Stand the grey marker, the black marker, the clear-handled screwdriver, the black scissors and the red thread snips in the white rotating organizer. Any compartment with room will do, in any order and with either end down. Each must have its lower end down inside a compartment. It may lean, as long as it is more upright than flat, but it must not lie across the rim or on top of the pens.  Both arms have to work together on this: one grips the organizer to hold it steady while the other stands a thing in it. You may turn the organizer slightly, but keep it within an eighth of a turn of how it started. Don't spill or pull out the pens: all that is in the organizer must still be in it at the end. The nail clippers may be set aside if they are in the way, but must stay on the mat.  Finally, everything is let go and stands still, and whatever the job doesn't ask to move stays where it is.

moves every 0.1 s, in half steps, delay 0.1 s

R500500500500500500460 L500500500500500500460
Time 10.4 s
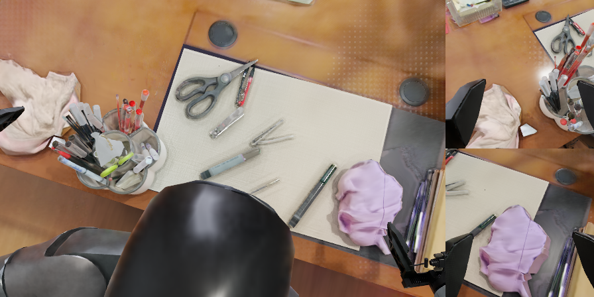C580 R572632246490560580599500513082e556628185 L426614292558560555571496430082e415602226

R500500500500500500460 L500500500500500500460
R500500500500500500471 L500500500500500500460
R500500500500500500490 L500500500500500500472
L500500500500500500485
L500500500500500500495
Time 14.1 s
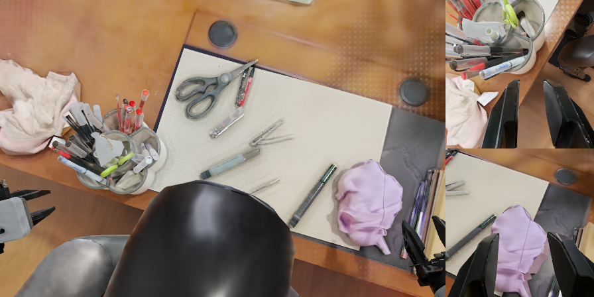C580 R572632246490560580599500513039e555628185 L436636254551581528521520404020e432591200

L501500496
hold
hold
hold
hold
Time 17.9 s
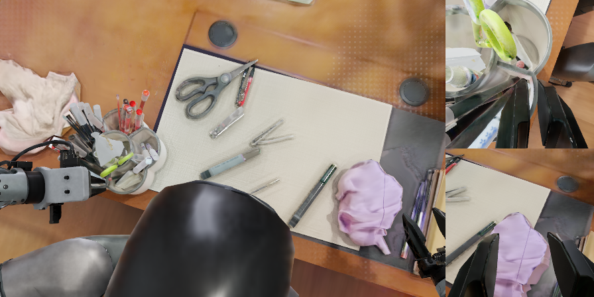C580 R573633248487556582599501515039e556630187 L449656260560580505505502400007e418590221

R515526565513488500500e504530552
R506534576512482498500e501530561
R494542589511476494500e499528568
R478548604507470491500e498524577
R457550616505462485500e496520584
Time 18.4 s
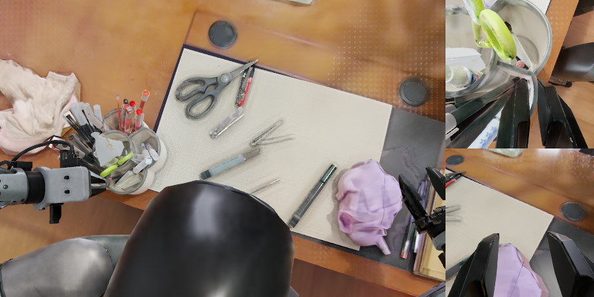C580 R574639266475545586596500528039e556637202 L449656260560580505505502400007e418590221

R433550622503454480500e495514591
R409548624503446473500e490506595
R385544622502438465500e487498598
R361540616503430456500e481490600
R345536601506422447500e477480600
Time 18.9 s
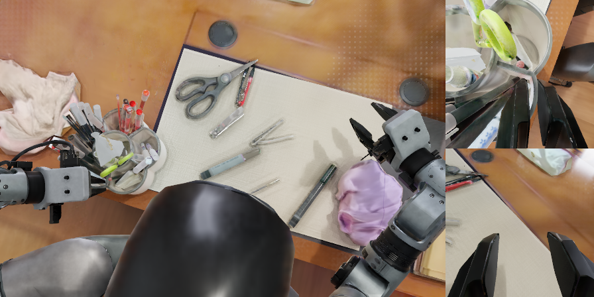C580 R557649293452547574578484561039e554639223 L449656260560580505505502400007e418590221

R336534583508416440500e473472597
R337532561510412433500e469464592
R347534541512410428500e465458585
R363534520515410424500e462454577
R387536505516410422500e461450569
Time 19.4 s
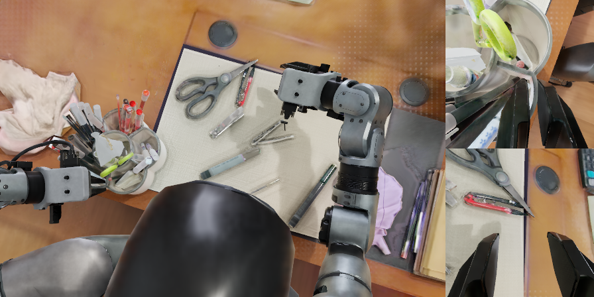C580 R524656309441569542514458590039e547632243 L449656260560580505505502400007e418590221

R413534495515414422500e460448561
R442532491515418422500e460446553
R467528491513426425500e461448544
R487520492510434428500e462452535
R502512495509444435500e464454530
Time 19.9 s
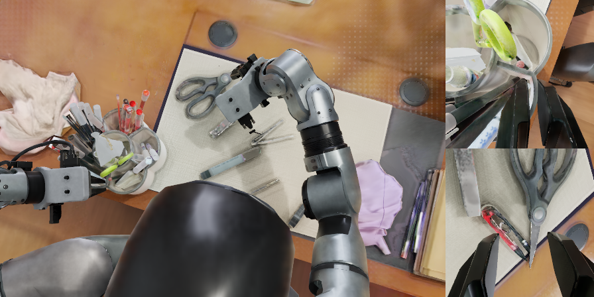C580 R510663308466592521444462574039e540622255 L449656260560580505505502400007e418590221

R513504500507452442500e468460522
R518498502506462453500e475466518
R515492505506470464500e479472512
R509490507506480476500e486480509
R501488508504490488500e489486506
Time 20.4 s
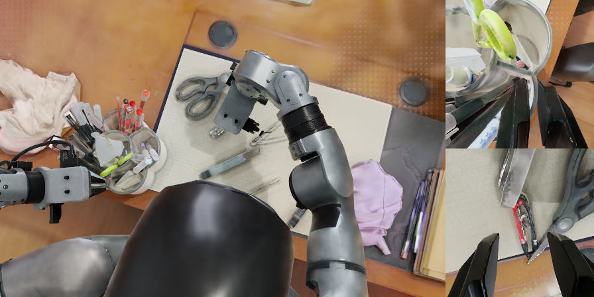C580 R513666307499599517412491547039e534615259 L449656260560580505505502400007e418590221

R495486508505494496500
R493484509506496498500
R491482512506496500500
R491484510506496500500
R495488508
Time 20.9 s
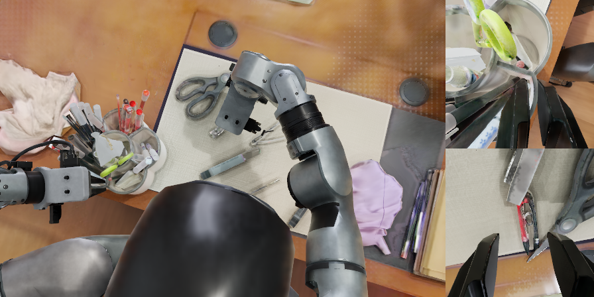C580 R513665308502598518411494545039e533614260 L449656260560580505505502400007e418590221

R495492504
R497494503
R499496503
hold
hold
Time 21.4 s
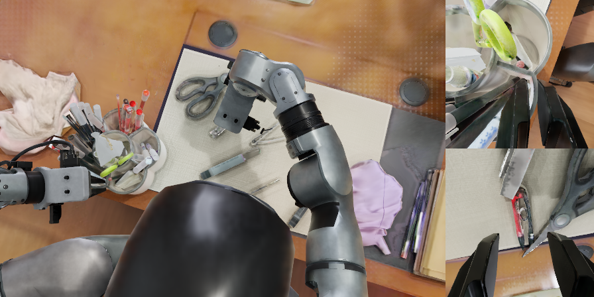C580 R512664308502598520410493544039e533614260 L449656260560580505505502400007e418590221

hold
R499512498501494496500e494500500
R495540491502478489500e489506498
R493564481500462483500e482512498
R494562479498462484500e484512497
R502540482498478488500e490508497
R505520490498492494500
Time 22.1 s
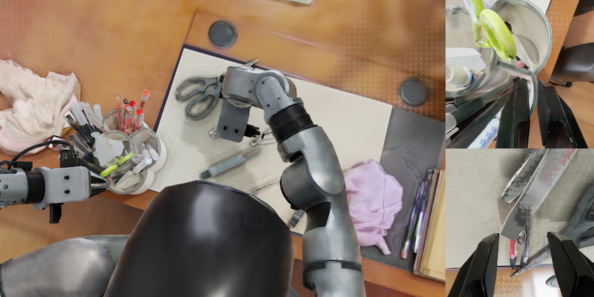C580 R510671307504598522404498528039e531615259 L449656260560580505505502400007e418590221

R502510493
R498508494
R498506494
R499506496
R499504496
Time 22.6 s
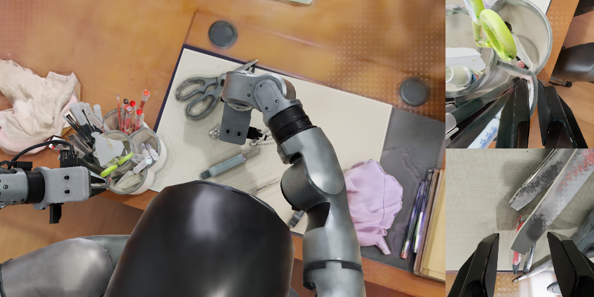C580 R511673306507597522403501524039e531616259 L449656260560580505505502400007e418590221

R499504496
hold
hold
hold
hold
R500500500500500500462
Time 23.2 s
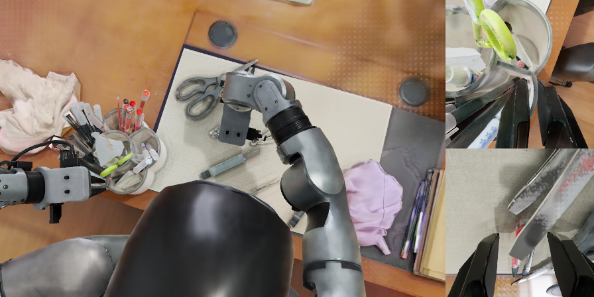C580 R511673306506597521403501524039e531616259 L449656260560580505505502400007e418590221

R500500500500500500462
R500500500500500500477
R500500500500500500485
R500500500500500500485
R500500500500500500485
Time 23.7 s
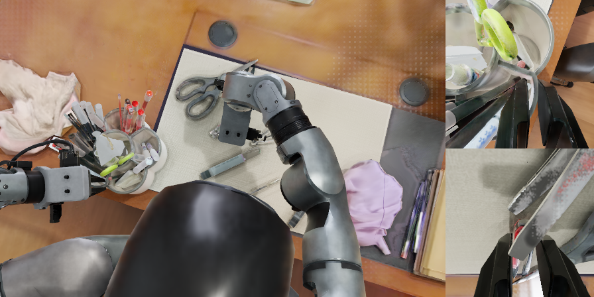C580 R511673306506597521403501524016e531616259 L449656260559580506506503400008e418590221

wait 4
R505498502500508500490e502502499
R514492503500526500490e508508497
R516490503500534500490e511512494
R507490502501524502490e508508497
R501492504501512502490
R499496503
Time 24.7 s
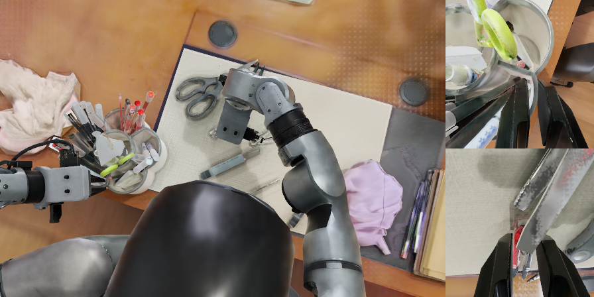C580 R513673306510598520408502538016e532617259 L449656260560580505506502400008e418590221

R501498502
R499496503
R499496503
R499496503
R499496503
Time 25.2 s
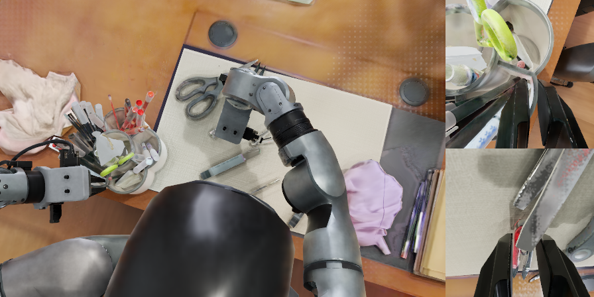C580 R514673306510598519408501539016e532617259 L449656260560580505506502400007e418590221

hold
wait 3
R499498503501500502490e504502499
R495490504503500508490e511500500
R490478508505500515490e521496499
R481464507504498524490e532494499
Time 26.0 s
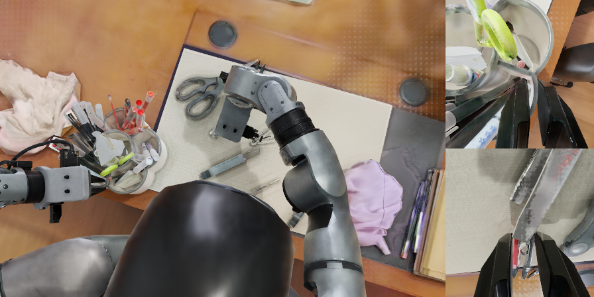C580 R513671307507598521409498540016e533617259 L449656260560580505506502400007e418590221

R474454503505498532490e535490498
R468442499505496537490e544488497
R463430492505494543490e547484496
R459422481501490544490e549482493
R459416470499488545490e552478490
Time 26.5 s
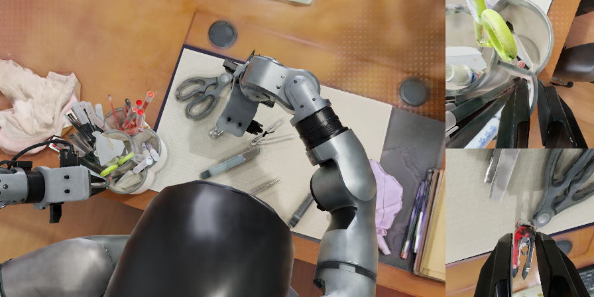C580 R509660307483596525412475539016e542614258 L449656260560580505506502400007e418590221

R458412455497484546490e550476486
R463412443494482543490e553476481
R462414431492480541490e548476480
R468420422488480538490e545474477
R475430418484480533490e542476476
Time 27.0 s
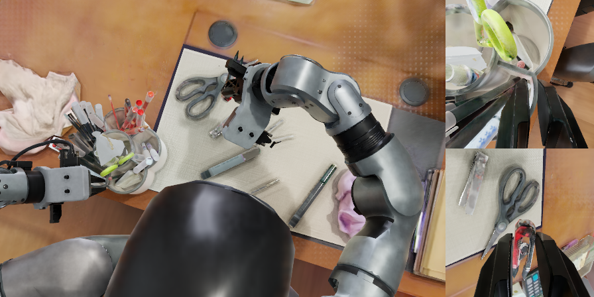C580 R503641297453586519419450532016e553609254 L449656260560580505506502400007e418590221

R477438419485480529490e536478476
R481446424484482525490e530480478
R486456433485486518490e525484480
R489466446488490515490e518488485
R494478466493494509490e511492490
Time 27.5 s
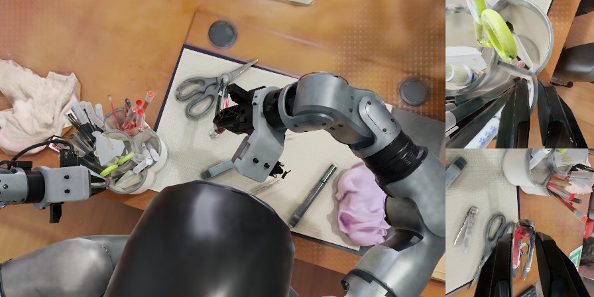C580 R499630282438578503425440528016e561604250 L449656260560580505506502400007e418590221

R497486486496498506490e506496494
R499492496
hold
hold
hold
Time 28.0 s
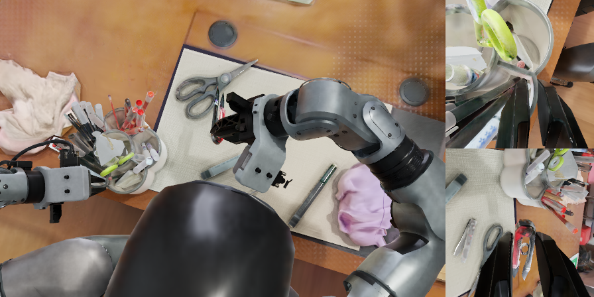C580 R499628278436577499426439527016e562603249 L449656260560580505506502400007e418590221

hold
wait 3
R493500498492502507490e498508501
R475504490472504523490e491528505
R453506481445508541490e481554507
R434502477419512559490e470576505
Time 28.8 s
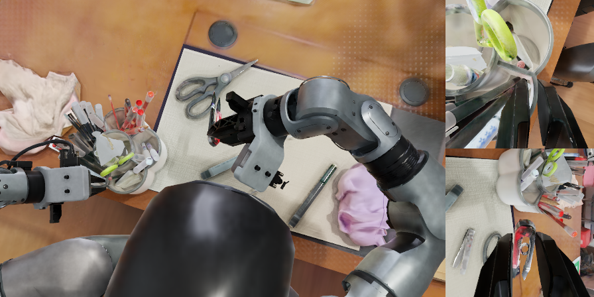C580 R496629277430571492432436536016e561607249 L449656260560580505506502400007e418590221

R427492482402518571490e460588500
R432482495394522577490e454592489
R443478508393522575490e448588480
R458480519401520568490e449574476
R474486522420516555490e456556478
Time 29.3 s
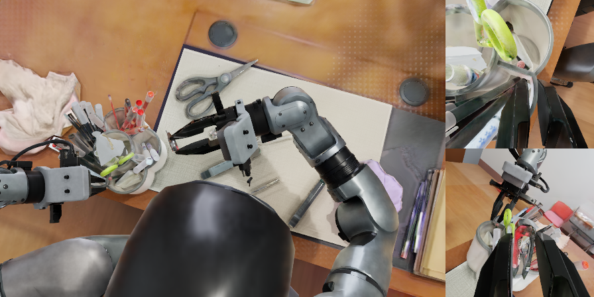C580 R480628273404507473473459587016e552625247 L449656260560580505506502400007e418590221

R485492516447510536490e470534483
R492496507476504517490e485516493
R495496498494500506490
R495498493
R495498491
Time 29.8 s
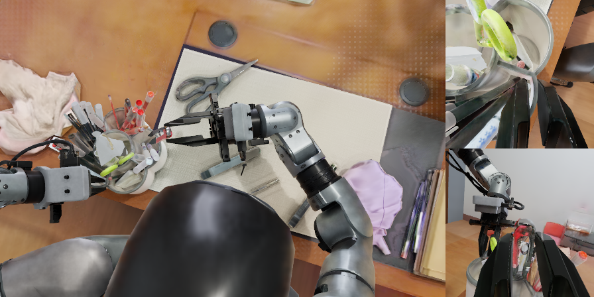C580 R478627277403480483487483598016e546632244 L449656260560580505506502400007e418590221

R495496491
R495498491
R495498491
R495500493
R496500495
R499502496
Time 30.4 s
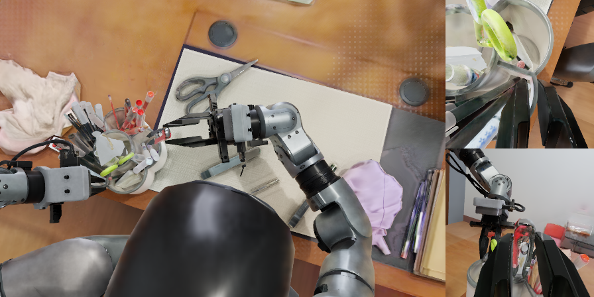C580 R478626276404479483486483598016e546633244 L449656260560580505506502400007e418590221

hold
hold
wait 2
R487522505499504492490e492502501
R460570514503512478490e473510501
R438616518505518462490e456516503
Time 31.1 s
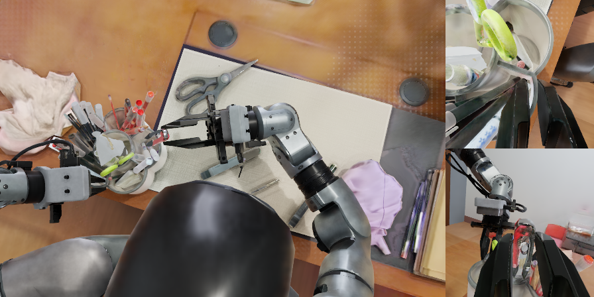C580 R476628276403481483486484598016e545633244 L449656260560580505506502400007e418590221

R445614513507514461490e460514502
R472572506506508475490e479506501
R494532502504504488490
R500512500
R500506500
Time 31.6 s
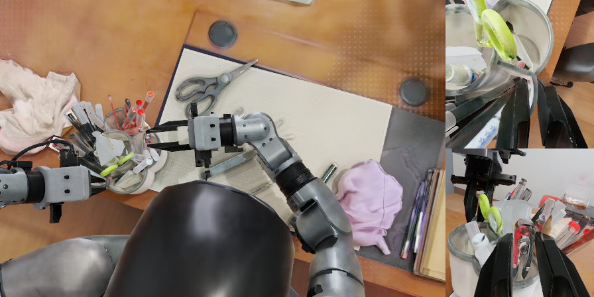C580 R468644278401499490490482598016e539635244 L449656260560580505506502400007e418590221

hold
hold
R498506501e494500500
R496516501e487502500
R499520503e485502501
R501514504e492502501
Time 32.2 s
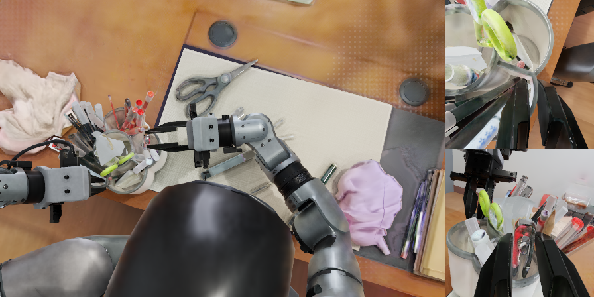C580 R468645278401499490490482598016e538635244 L449656260560580505506502400007e418590221

R503506501
hold
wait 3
R500502500500500500514
R500502500500500500513
R501500502500500500510
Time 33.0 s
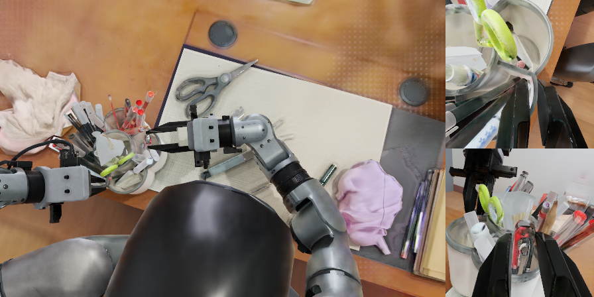C580 R468646278401499490490482598018e538635244 L449656260560580505506502400007e418590221

hold
hold
hold
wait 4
R501500497501496496500e504496505
R507498491505488483500e518482515
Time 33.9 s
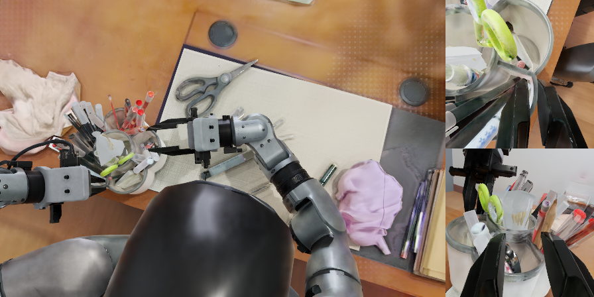C580 R468646278401500490490482598028e538634245 L449656260560580505506502400007e418590221

R517502481509476467500e535462528
R528506466510466452500e549442535
R542512457505464438500e554424538
R561520450500468430500e556412531
R575524449498474429500e552408521
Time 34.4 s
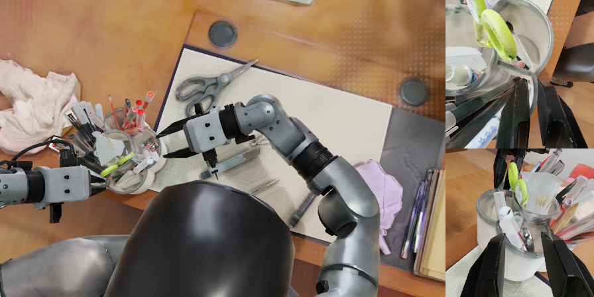C580 R476647274410534472464480591028e546623251 L449656260560580505506502400007e418590221

R581524454493484434500e543414512
R574520463491492446500e533430503
R553514475491498463500e521454499
R527506486493500481500e510480498
R509502497496502495500
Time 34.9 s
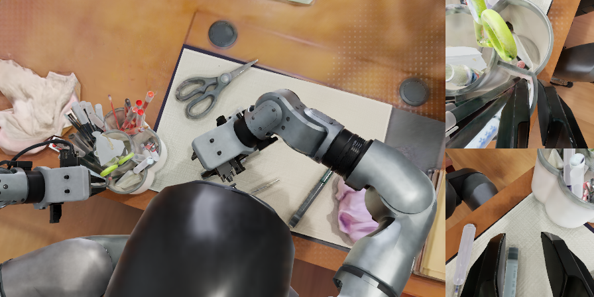C580 R491651266436567462449500586028e555607254 L449656260560580505506502400007e418590221

R503498503
R502496506
R503496508
R504496505
R502496506
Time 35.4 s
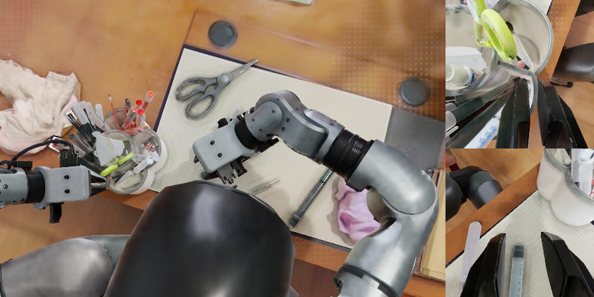C580 R492651266437568461449502586028e555607254 L449656260560580505506502400007e418590221

R499498504
hold
hold
hold
hold
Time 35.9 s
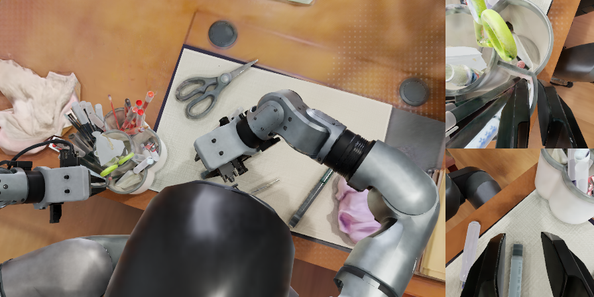C580 R492651266437567462450502586028e554607254 L449656260560580505506502400007e418590221

R493500498499500498500e495496504
R477500496501500491500e482488515
R461506491502498482500e461474527
R450516480504496471500e442462534
R456532473508496459500e426450535
R477550472516496445500e413444529
